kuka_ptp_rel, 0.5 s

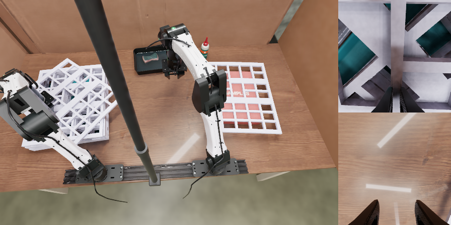R joints 22 124 125 -91 0 21, 389 -91 182, 5 -1 -100, 3 -100 1, 38. L joints 40 109 85 -64 -2 -11, 280 488 106, 4 4 -100, 78 -63 0, 8. Camera -162 -45 873, 47 -2 -88, -5 -100 -1

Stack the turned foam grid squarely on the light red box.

R: GRIP(38.6)
L: PTP_REL {A1 -5.56, A2 -3.88, A3 0.24, A4 -3.99, A5 -0.01, A6 -0.79}
L: GRIP(0.0)
